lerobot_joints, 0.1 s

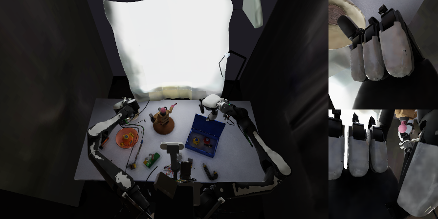R joints 6 -43 63 32 -30 -96, 445 -196 233, -27 50 -82, -88 -47 1, 35, tips 33 105 75, 35 44 80, 22 77 10, 38 76 -3, 52 74 -17. L joints 19 -73 88 48 71 -29, 508 291 91, 19 -38 -90, 52 82 -24, 27, tips 33 -94 74, 33 -42 76, 21 -71 12, 36 -70 -1, 51 -70 -13. Camera -127 9 1200, 53 3 -85, 4 -100 -2
{"right_j1.pos": 6.1, "right_j2.pos": -43.3, "right_j3.pos": 63.3, "right_j4.pos": 31.8, "right_j5.pos": -30.0, "right_j6.pos": -96.2, "right_grip.pos": 36, "right_thumb_x.pos": 32.9, "right_thumb_y.pos": 104.6, "right_thumb_z.pos": 75.3, "right_index_x.pos": 35.3, "right_index_y.pos": 44.2, "right_index_z.pos": 80.0, "right_middle_x.pos": 22.3, "right_middle_y.pos": 77.3, "right_middle_z.pos": 9.7, "right_ring_x.pos": 38.3, "right_ring_y.pos": 75.7, "right_ring_z.pos": -3.0, "right_little_x.pos": 51.8, "right_little_y.pos": 74.1, "right_little_z.pos": -17.4, "left_j1.pos": 19.0, "left_j2.pos": -72.6, "left_j3.pos": 88.2, "left_j4.pos": 47.5, "left_j5.pos": 71.0, "left_j6.pos": -28.9, "left_grip.pos": 28, "left_thumb_x.pos": 32.8, "left_thumb_y.pos": -94.0, "left_thumb_z.pos": 73.5, "left_index_x.pos": 33.4, "left_index_y.pos": -41.8, "left_index_z.pos": 76.0, "left_middle_x.pos": 21.3, "left_middle_y.pos": -70.9, "left_middle_z.pos": 11.7, "left_ring_x.pos": 35.6, "left_ring_y.pos": -69.9, "left_ring_z.pos": -0.6, "left_little_x.pos": 51.1, "left_little_y.pos": -69.6, "left_little_z.pos": -12.6}

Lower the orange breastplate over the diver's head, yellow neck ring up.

{"right_j1.pos": 6.1, "right_j2.pos": -43.3, "right_j3.pos": 63.3, "right_j4.pos": 31.8, "right_j5.pos": -30.0, "right_j6.pos": -96.2, "right_grip.pos": 43, "right_thumb_x.pos": 32.9, "right_thumb_y.pos": 104.2, "right_thumb_z.pos": 75.3, "right_index_x.pos": 35.3, "right_index_y.pos": 44.7, "right_index_z.pos": 79.8, "right_middle_x.pos": 22.3, "right_middle_y.pos": 77.3, "right_middle_z.pos": 9.7, "right_ring_x.pos": 38.3, "right_ring_y.pos": 75.7, "right_ring_z.pos": -3.0, "right_little_x.pos": 51.8, "right_little_y.pos": 74.1, "right_little_z.pos": -17.4, "left_j1.pos": 19.0, "left_j2.pos": -67.6, "left_j3.pos": 80.3, "left_j4.pos": 49.2, "left_j5.pos": 75.8, "left_j6.pos": -32.9, "left_grip.pos": 37, "left_thumb_x.pos": 32.8, "left_thumb_y.pos": -93.9, "left_thumb_z.pos": 73.5, "left_index_x.pos": 33.4, "left_index_y.pos": -41.5, "left_index_z.pos": 76.1, "left_middle_x.pos": 21.3, "left_middle_y.pos": -70.9, "left_middle_z.pos": 11.7, "left_ring_x.pos": 35.5, "left_ring_y.pos": -69.9, "left_ring_z.pos": -0.6, "left_little_x.pos": 51.1, "left_little_y.pos": -69.6, "left_little_z.pos": -12.6}
